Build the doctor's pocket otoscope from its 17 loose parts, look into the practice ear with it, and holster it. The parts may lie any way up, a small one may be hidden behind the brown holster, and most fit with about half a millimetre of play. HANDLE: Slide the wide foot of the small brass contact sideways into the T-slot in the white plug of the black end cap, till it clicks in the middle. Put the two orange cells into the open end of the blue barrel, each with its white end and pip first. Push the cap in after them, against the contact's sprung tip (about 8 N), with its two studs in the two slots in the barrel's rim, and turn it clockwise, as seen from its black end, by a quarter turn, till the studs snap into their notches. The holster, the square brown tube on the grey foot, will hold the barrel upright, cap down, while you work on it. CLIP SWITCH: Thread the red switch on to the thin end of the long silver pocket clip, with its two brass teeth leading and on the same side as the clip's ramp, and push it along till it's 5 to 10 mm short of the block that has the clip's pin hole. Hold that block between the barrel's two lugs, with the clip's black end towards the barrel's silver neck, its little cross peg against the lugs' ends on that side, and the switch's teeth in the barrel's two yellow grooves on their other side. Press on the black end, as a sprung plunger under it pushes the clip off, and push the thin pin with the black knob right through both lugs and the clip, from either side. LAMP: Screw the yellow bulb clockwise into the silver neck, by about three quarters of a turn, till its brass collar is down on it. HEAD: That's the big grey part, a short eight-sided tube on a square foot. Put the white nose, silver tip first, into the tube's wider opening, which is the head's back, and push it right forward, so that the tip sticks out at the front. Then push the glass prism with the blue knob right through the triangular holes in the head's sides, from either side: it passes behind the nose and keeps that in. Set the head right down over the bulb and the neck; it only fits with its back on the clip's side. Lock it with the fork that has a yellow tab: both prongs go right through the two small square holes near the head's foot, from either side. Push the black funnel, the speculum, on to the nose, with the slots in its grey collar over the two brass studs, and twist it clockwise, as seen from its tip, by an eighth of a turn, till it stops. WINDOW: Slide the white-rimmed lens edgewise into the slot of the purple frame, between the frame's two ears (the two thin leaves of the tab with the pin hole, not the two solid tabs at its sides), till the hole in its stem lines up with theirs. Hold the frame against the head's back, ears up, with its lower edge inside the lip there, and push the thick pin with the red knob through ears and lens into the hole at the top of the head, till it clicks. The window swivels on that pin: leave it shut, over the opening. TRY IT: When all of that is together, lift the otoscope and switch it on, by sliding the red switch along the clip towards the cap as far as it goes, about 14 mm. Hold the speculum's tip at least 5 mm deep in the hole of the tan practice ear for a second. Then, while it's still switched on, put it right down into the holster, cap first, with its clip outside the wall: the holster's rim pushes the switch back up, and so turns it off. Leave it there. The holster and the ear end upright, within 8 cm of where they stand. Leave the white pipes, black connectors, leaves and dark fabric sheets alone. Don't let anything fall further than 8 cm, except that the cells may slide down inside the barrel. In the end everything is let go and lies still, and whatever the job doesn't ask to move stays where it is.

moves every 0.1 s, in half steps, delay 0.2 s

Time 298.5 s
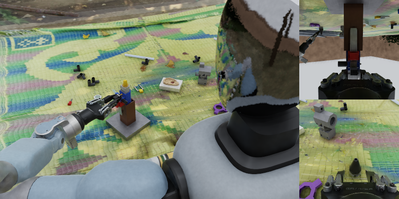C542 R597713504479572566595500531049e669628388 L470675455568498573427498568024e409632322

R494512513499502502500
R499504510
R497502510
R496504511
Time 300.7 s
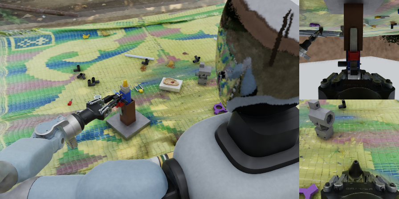C542 R596718508479572566595501530030e666633391 L470675455568498573427498568024e409632322

hold
hold
hold
hold
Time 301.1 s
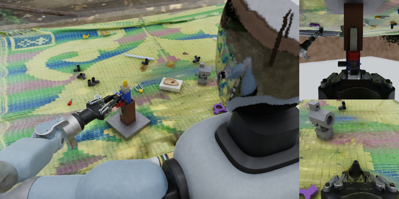C542 R596717508479572566595501530031e666633391 L470675455568498573427498568024e409632322

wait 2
R485474493499498502490 L497500497
R471450487 L492500493
R465440491501498502490 L492500493
R448462484501494504490 L492500493
R439484475501492504490 L494500492e500514485
R432494471501492504490 L492500491e501516482
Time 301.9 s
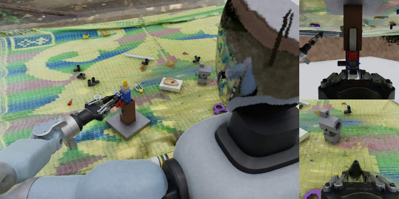C542 R591710505477572565595502531031e667631390 L469675454568498573427499568024e408632321

R432496471501494504490 L492498491
R430500468499494504490 L494498492
R431502466499492504490 L494498492
R433500467501492502490 L494498492
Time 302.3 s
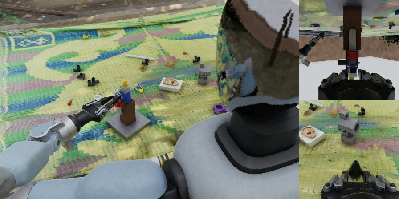C542 R578709500472571565593504536031e665633392 L467675452568498573427498568024e409633318

R434500469501492502490 L494496492
R433502467499492502490 L494496492e502512486
R434500469499492502490 L494496492e503514484
R430500468499492502490 L494498492
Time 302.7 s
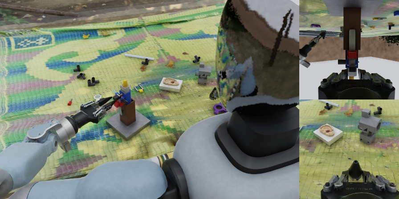C542 R564709493467570563591506541031e663636394 L465675451568499573427498568024e408633317

R434498471502492501490 L494498492
R432496471502492501490 L492496491
R432496469502492501490 L490494493
R434496471502492501490 L490494493
